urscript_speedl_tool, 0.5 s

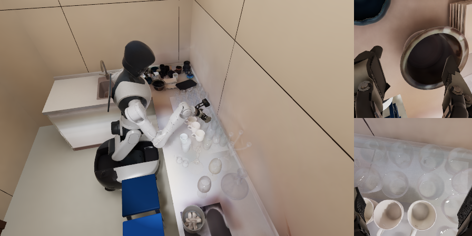R 248 1079 1022, 77 56 30, 37 -1 -93, 121. L -302 1215 1785, 32 91 26, 93 -35 8, 70. Camera 1348, 0 74 68, 100 0 0

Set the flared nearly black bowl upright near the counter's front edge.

speedl(in_tool([0.000, 0.000, 0.000, 0.00, 0.00, 0.00]), a=5) # right
rq_move(0) # right
speedl(in_tool([-0.094, -0.038, 0.033, -0.02, -0.37, -0.01]), a=5) # left
rq_move(165) # left
